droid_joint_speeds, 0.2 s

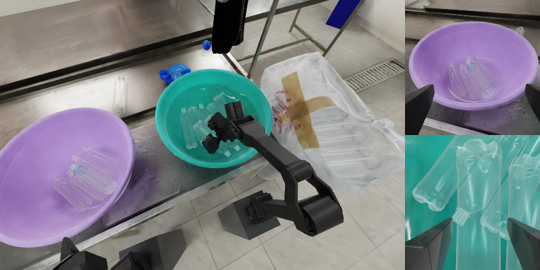R joints -1 82 50 -26 -21 -22, 347 -180 98, 52 34 -79, 47 -88 -7, 52. L joints 18 31 87 -82 0 1, 90 260 374, 85 28 -44, 31 -95 -1, 86. Camera 49 -19 716, 44 -17 -88, -36 -93 0

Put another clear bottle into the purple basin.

[0.06, 0.11, -0.08, 0.21, 0.03, 0.05, 0.38, 0.00, 0.00, 0.00, 0.00, 0.00, 0.00, 0.00]
